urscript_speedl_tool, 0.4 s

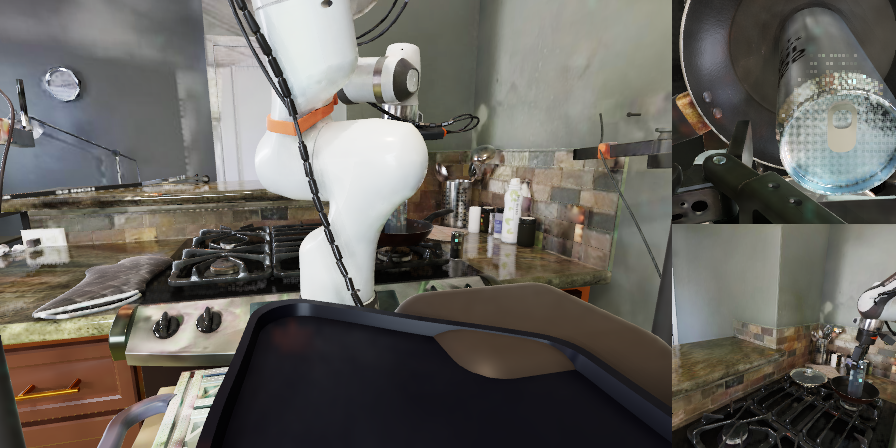R 153 105 924, -2 99 14, -98 1 -18, 88. Camera 295, 0 20 98, 100 2 0

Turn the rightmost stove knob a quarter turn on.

speedl(in_tool([0.065, -0.049, -0.085, -0.02, -0.09, 0.00]), a=5)
rq_move(0)
